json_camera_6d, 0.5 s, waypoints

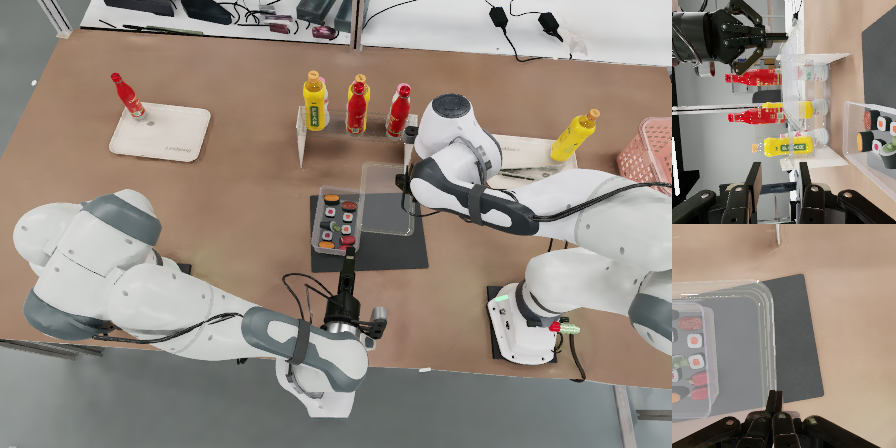R 207 -70 1073, -1 42 91, 99 10 -3, 1. L 33 76 974, 13 -83 55, -4 55 84, 34. Camera 1181, 2 -41 -91
{"right": {"position": [0.207, -0.070, 1.073], "rotation": [0.107, -0.902, 0.418, 0.994, 0.102, -0.035], "gripper": 0.001}, "left": {"position": [0.033, 0.076, 0.974], "rotation": [0.991, 0.130, -0.039, -0.039, 0.548, 0.835], "gripper": 0.034}}

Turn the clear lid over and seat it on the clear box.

{"right": {"position": [0.204, -0.073, 1.050], "rotation": [0.110, -0.905, 0.411, 0.994, 0.106, -0.033], "gripper": 0.000}, "left": {"position": [0.050, 0.052, 0.999], "rotation": [0.992, 0.118, -0.038, -0.018, 0.440, 0.898], "gripper": 0.034}}
